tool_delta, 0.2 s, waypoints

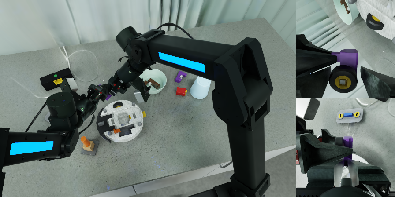R -119 530 349, -61 78 -14, 29 38 88, 8. L -150 539 358, 35 35 87, -58 81 -9, 51. Camera 713, 1 85 52, 100 -1 0

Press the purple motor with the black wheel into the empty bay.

R498515497492499501492 L501497496502501501503
